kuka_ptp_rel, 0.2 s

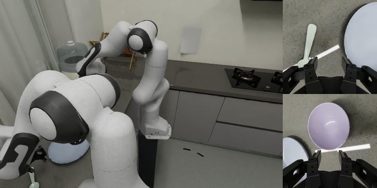R joints -36 -7 30 -147 45 138 -70, 457 -289 118, 15 41 -90, -26 -86 -43, 38. L joints 94 -12 -106 -138 -37 137 -3, 472 172 87, -1 -22 -97, -44 -87 21, 51. Camera -114 472 816, 18 -79 -58, -97 -22 0

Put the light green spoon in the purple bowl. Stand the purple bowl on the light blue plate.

R: PTP_REL {A1 -0.86, A2 1.36, A3 -0.55, A4 1.89, A5 -3.92, A6 -0.08, A7 1.95}
R: GRIP(38.1)
L: PTP_REL {A1 0.86, A2 -1.65, A3 -0.76, A4 1.16, A5 1.65, A6 -0.23, A7 2.02}
L: GRIP(51.5)
